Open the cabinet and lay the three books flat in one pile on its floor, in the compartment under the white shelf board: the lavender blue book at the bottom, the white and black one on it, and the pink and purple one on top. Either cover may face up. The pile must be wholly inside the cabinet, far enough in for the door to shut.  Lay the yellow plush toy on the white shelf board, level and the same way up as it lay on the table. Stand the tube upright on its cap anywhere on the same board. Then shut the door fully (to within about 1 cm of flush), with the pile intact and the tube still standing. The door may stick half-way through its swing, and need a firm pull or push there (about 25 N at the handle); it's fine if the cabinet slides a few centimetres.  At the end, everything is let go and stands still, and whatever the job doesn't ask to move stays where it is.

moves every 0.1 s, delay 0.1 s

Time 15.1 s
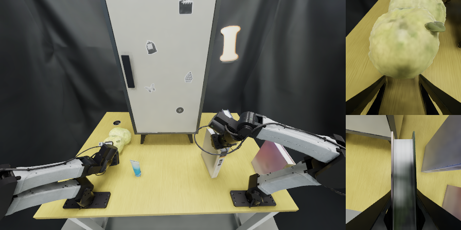C538 R554630358490587548597499522032 L408673369483565574598504519064

L501496514502514497500
L502494514503515497500
L502492515505515497500
L503490515507516497500
L503488517508517498500
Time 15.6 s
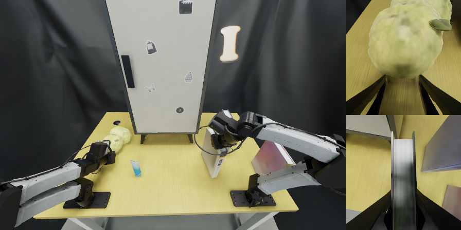C538 R554630358490587548597499522032 L403674371490567574599503510064

R501501499 L503486518508517498500
R502501498499500499490 L504485519508518498500
R504499497498500497490 L504484520509518498500
R507497495498500496490 L503484520510518499500
R505489495497498496490 L501482521511518499500
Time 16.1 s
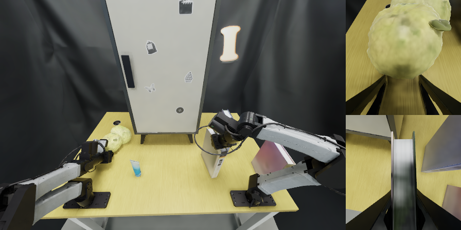C538 R554630358490587548597499522032 L399674374500567575600502498064

R502481495497496497490 L499479522512519500500
R501474497498492498490 L498478524512519500500
R500469501499490501490 L497475528512520501500
R502465508502490505490 L496474530513520501500
R503463512504491507490 L493475530513519501500
